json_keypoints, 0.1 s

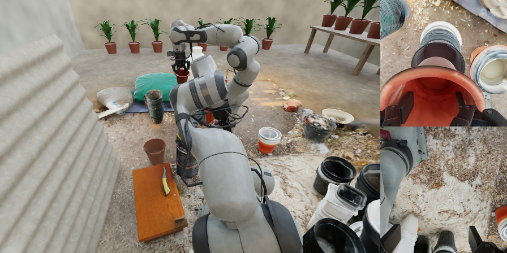R -36 -176 433, 39 6 -92, -14 99 0, 88. L -359 470 429, 10 -7 -99, 77 64 3, 59. Camera -121 -803 932, -11 79 -60, 99 14 0
{"right": {"points": [-82.5, -183.2, 543.0, -28.2, -229.9, 432.6, -43.6, -122.8, 432.7]}, "left": {"points": [-370.9, 478.4, 548.0, -328.6, 494.9, 430.2, -389.3, 444.7, 427.7]}}

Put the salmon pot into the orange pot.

{"right": {"points": [-82.4, -183.0, 543.2, -28.1, -229.9, 432.8, -43.4, -122.8, 432.8]}, "left": {"points": [-375.7, 468.1, 547.4, -322.3, 494.0, 430.0, -404.9, 424.6, 426.7]}}
